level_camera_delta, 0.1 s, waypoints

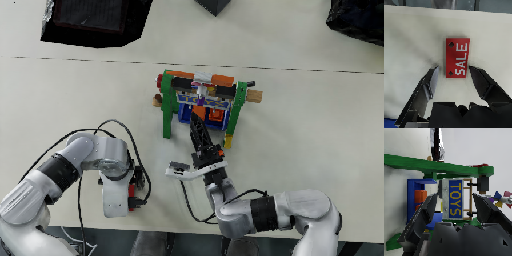R 5 721 189, -34 1 94, 0 -100 1, 67. L -149 821 61, 1 96 -26, -100 0 -2, 55. Camera 834, 0 97 24, 100 0 0

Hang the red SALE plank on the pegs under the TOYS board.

R500500499500500501501 L499500499501500500461
